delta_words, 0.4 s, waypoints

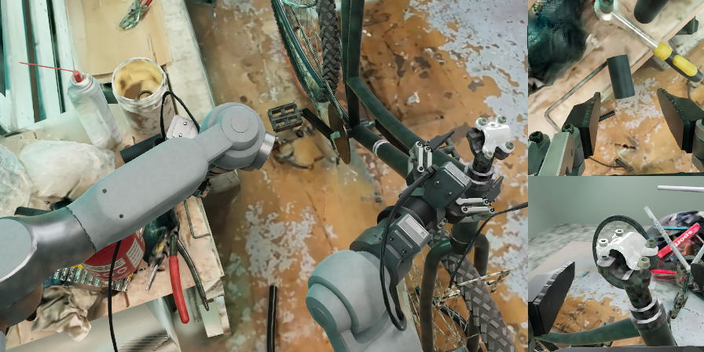R 304 712 400, 70 17 70, 69 11 -72, 92. L -124 983 499, -24 94 22, 35 -13 93, 47. Camera 1063, 0 89 46, 100 0 0

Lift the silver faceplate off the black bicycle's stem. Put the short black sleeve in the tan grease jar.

R right 38 down 4 away 40 tipaway 2 ccw 2 tipleft 1 close 1 L left 18 down 58 away 7 ccw 4 close 1
